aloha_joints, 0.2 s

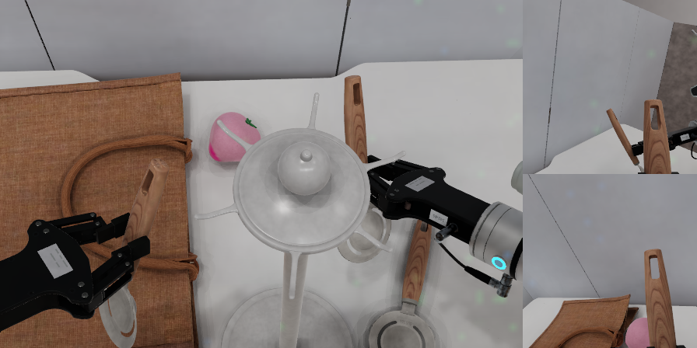R joints 20 96 -131 -76 -17 -11 83, 447 -62 157, 67 66 -34, 52 -75 -41, 20. L joints 3 -73 -69 -87 -152 51 280, 341 165 261, 49 -83 -25, -83 -54 16, 23. Camera 112 71 774, 48 -3 -88, -7 -100 0
[0.054, -1.280, -1.203, -1.511, -2.661, 0.890, 4.887, 0.37, 0.345, 1.680, -2.285, -1.335, -0.301, -0.187, 1.443, 0.33]

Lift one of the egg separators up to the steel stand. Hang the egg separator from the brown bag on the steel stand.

[0.070, -1.388, -1.245, -1.378, -2.707, 1.112, 5.038, 0.00, 0.323, 1.701, -2.209, -1.219, -0.332, -0.447, 1.343, 0.00]
